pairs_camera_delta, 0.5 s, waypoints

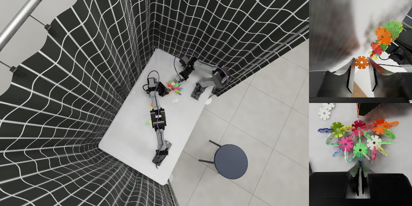R 210 -176 1411, -50 63 59, -69 -70 16, 2. L 116 -98 1405, 64 -17 74, 47 -68 -56, 30. Camera 1385, 1 -21 -98

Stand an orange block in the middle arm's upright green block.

R: position x=+0 y=+0 z=+0 rotation rx=-0.1 ry=+0.1 rz=+0.0 grip=-2 | L: position x=+3 y=-5 z=-2 rotation rx=+1.8 ry=+0.6 rz=+0.4 grip=-30
